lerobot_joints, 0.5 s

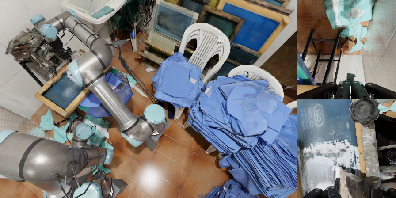R joints 82 -36 41 -78 -92 83, 766 -234 104, -28 1 -96, 96 -1 -28, 47. L joints 26 -74 154 -188 -50 -63, 423 76 29, 69 7 -73, -10 99 0, 0. Camera -167 22 1081, 26 -33 -91, -79 -61 0
{"right_j1.pos": 82.1, "right_j2.pos": -36.0, "right_j3.pos": 40.7, "right_j4.pos": -78.3, "right_j5.pos": -91.7, "right_j6.pos": 83.0, "right_grip.pos": 54, "left_j1.pos": 26.0, "left_j2.pos": -74.2, "left_j3.pos": 154.3, "left_j4.pos": -187.9, "left_j5.pos": -49.8, "left_j6.pos": -63.3, "left_grip.pos": 0}

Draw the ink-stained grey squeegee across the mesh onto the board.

{"right_j1.pos": 81.7, "right_j2.pos": -43.6, "right_j3.pos": 52.8, "right_j4.pos": -83.0, "right_j5.pos": -91.9, "right_j6.pos": 82.7, "right_grip.pos": 34, "left_j1.pos": 24.7, "left_j2.pos": -72.3, "left_j3.pos": 155.7, "left_j4.pos": -191.3, "left_j5.pos": -47.9, "left_j6.pos": -64.3, "left_grip.pos": 0}
